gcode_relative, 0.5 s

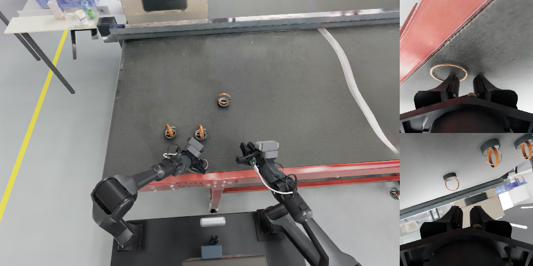R 245 -208 175, 88 26 -39, -13 93 33, 10. L 280 -20 16, 40 -44 -80, 74 67 1, 20. Camera -96 -6 936, 48 -3 -87, -11 -99 -2

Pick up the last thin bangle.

T1 G91 G1 X0.0 Y0.0 Z0.0 A0.0 B0.0 C0.0 S9.4
T2 G91 G1 X-0.5 Y-0.7 Z0.8 A-0.2 B0.1 C0.1 S0.0
